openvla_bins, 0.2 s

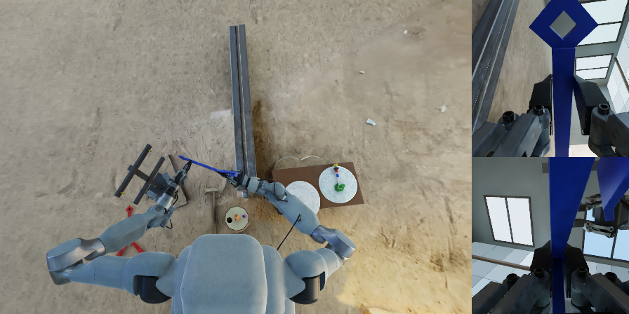R -85 71 1173, -94 -34 5, -34 88 -34, 9. L -223 26 1174, 47 -82 34, 9 -34 -94, 18. Camera 1516, -1 -36 -93

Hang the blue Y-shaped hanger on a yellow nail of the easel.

128 128 128 128 128 128 0 128 128 128 129 129 128 0
